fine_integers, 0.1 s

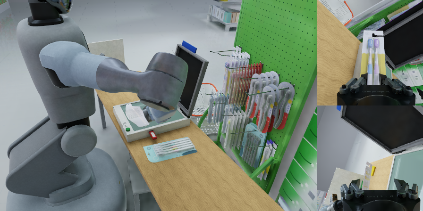R 398 -11 660, 36 88 -30, 25 -40 -88, 79. L 357 290 582, 67 -61 -43, 3 -56 83, 26. Camera -36 -909 1229, 38 75 -54, 89 -45 0
39778,-1095,66014,-19117,-18,-5343,7898,35722,29003,58240,20572,4540,7662,2573

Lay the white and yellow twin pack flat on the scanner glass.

39964,3226,66293,-18066,1878,-4514,7980,36882,23250,60319,17960,5253,7109,0
